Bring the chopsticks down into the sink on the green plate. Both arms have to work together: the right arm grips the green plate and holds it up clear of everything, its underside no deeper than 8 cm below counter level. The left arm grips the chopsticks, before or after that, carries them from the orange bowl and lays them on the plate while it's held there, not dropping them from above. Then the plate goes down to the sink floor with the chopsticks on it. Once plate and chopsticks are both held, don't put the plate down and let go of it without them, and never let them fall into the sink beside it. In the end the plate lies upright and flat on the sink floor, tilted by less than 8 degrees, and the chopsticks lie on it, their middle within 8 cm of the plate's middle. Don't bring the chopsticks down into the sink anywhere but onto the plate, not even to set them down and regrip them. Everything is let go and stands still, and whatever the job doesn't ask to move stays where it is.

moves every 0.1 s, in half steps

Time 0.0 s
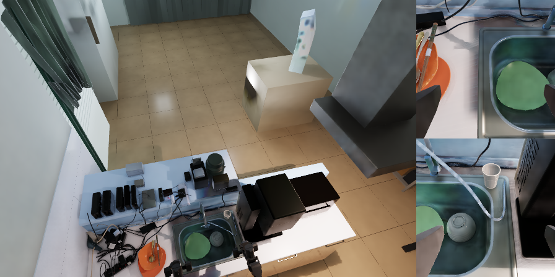C549 R563946380479561576596499527086 L445949349483564575597498524087

R492512503497500503460
R483524506496502504460
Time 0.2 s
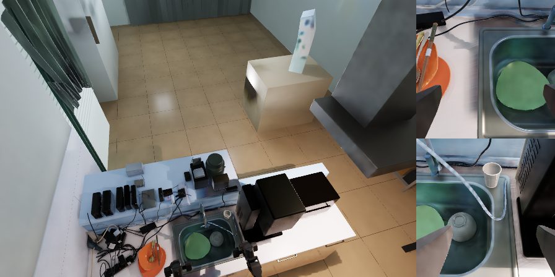C549 R562947380479562576596500527061 L445949349483564575597498524086

R466550510489504509468
R452566513486504512490
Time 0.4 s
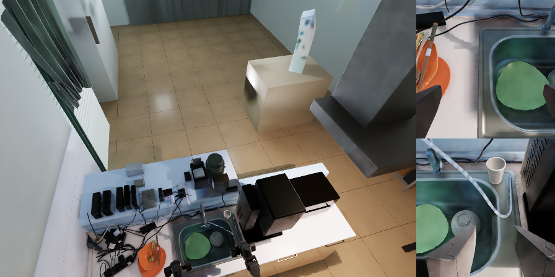C549 R559952381478564573597504526036 L445949349483564575597498524086

R441588517482506516508
R436594520481508518500
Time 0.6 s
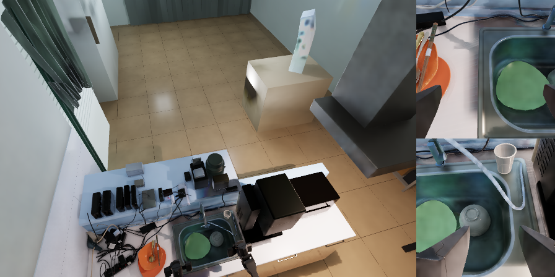C549 R553962382476567570597511523040 L445949349483564575597498524086

R432600521481510518500
R432596521481510518500
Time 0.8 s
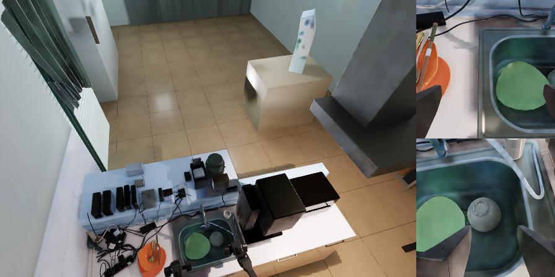C549 R546972384474570566597518519039 L445949349483564575597498524086

R432598521479510516500
R433598520479510516500
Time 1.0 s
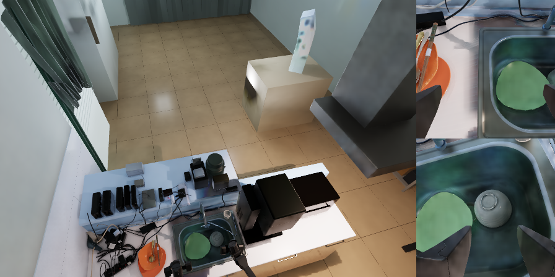C549 R539982387473573562596525513039 L445949349483564575597498524086

R432598521481510515500
R432598521481510515500
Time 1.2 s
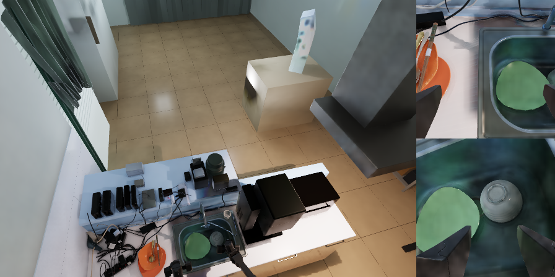C549 R533992388472576558595530508039 L445949349483564575597498524086

R430596523479510516500
R430596523479510516500
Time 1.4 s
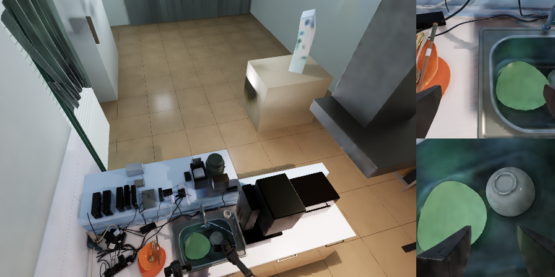C549 R526999391469579554594535502039 L445949349483564575597498524086

R432596524481512515500
R429596524479512514500
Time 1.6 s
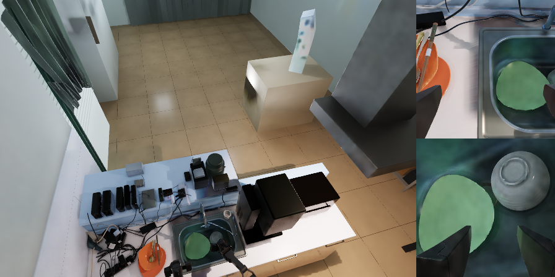C549 R519999393468581550592539495039 L445949349483564575597498524086

R430594526479512514500
R429592527479512514500
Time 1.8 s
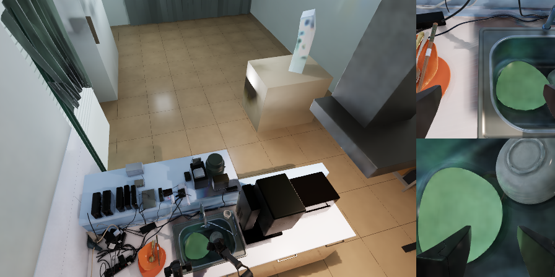C549 R512999395467583545590543488039 L445949349483564575597498524086

R437586524481512512500
R443576521482510511500
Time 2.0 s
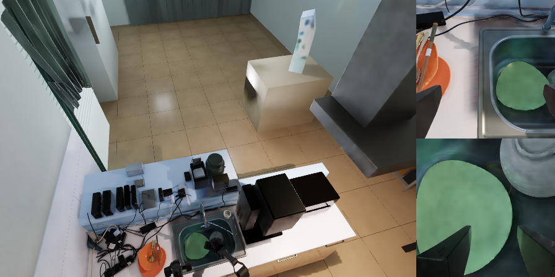C549 R506999397465584541587545481039 L445949349483564575597498524086

R460554515488508508500
R471536511492506506500
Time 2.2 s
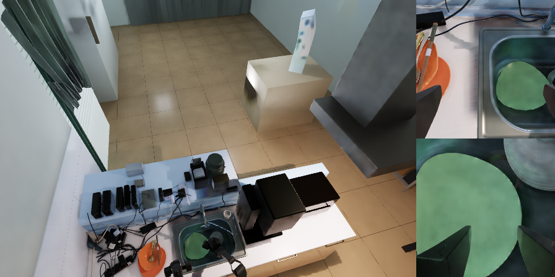C549 R503999398465585538586546477039 L445949349483564575597498524086

R486516506
R494504503
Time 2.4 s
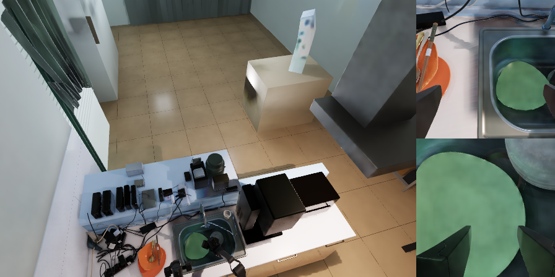C549 R502999399464585538585546476039 L445949349483564575597498524086

hold
hold
